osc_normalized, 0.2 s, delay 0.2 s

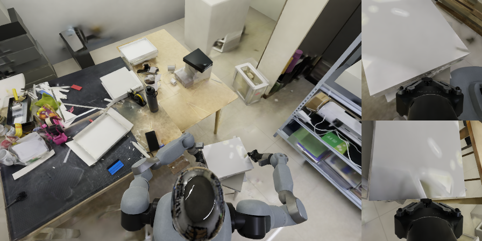R 523 -429 -82, 48 44 -76, 75 24 62, 0. L 423 -109 -81, -18 -49 -86, -98 12 13, 0. Camera -92 35 1283, 55 4 -84, 6 -100 0

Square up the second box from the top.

[0.014, 0.001, -0.018, -0.014, 0.004, 0.014, 1.00, -0.021, -0.002, -0.018, -0.013, 0.026, 0.025, 1.00]
